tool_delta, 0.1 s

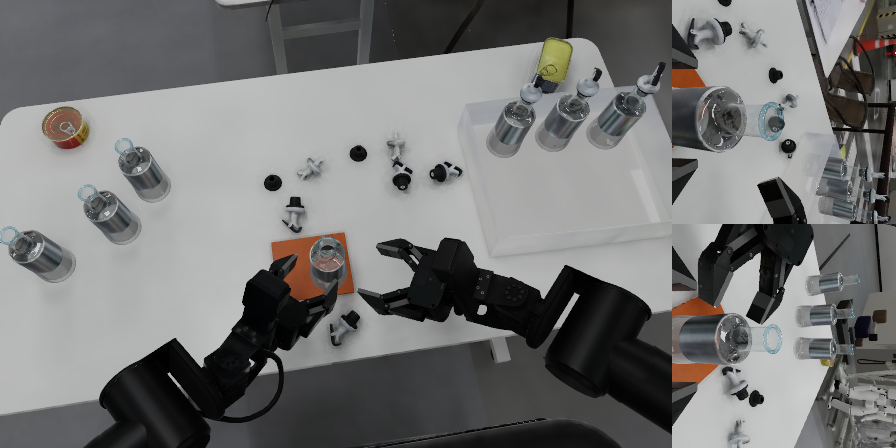R 55 755 224, -84 42 35, 39 0 92, 68. L -36 780 227, 49 43 76, 85 -1 -53, 67. Camera 879, 0 93 37, 100 0 0

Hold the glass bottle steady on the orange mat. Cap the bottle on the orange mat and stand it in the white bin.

R500500500500500500501 L509473478506490495501
